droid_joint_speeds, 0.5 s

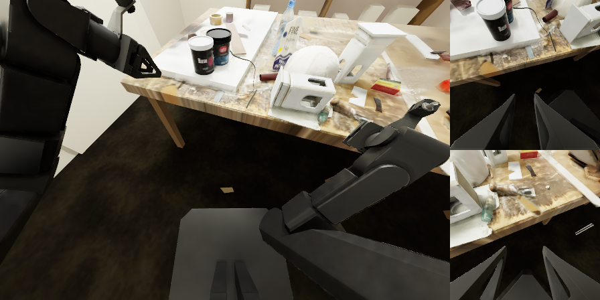R joints -13 -10 -36 -135 18 6 90, 422 -387 85, 54 -51 -67, -69 -73 0, 60. L joints 47 -45 -25 114 65 9 -88, 569 216 210, 53 -38 -76, -58 -81 0, 32. Torso joints 140. Base. Camera 216 26 392, 51 0 -86, -1 -100 0

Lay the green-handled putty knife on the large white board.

[0.00, 0.00, 0.00, 0.00, 0.00, 0.00, 0.00, 0.39, 0.00, 0.00, 0.00, 0.00, 0.00, 0.00, 0.00, 0.68, 0.000, 0.050, -0.004, 0.087]
